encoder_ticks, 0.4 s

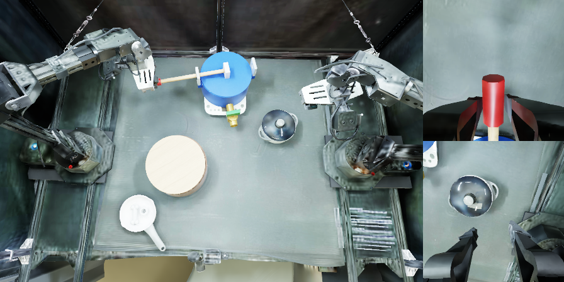R joints -32 -29 28 1 87 -132, 120 -276 220, 1 3 -100, 19 -98 -3, 41. L joints 43 -4 20 0 71 -151, 223 215 142, 1 -1 -100, 98 21 1, 22. Camera -211 12 924, 29 1 -96, 2 -100 0
1681,1717,2369,2064,3043,543,41,2534,2007,2277,2051,2857,327,22

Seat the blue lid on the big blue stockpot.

1688,1744,2370,2063,3041,550,42,2520,2040,2244,2050,2867,314,0
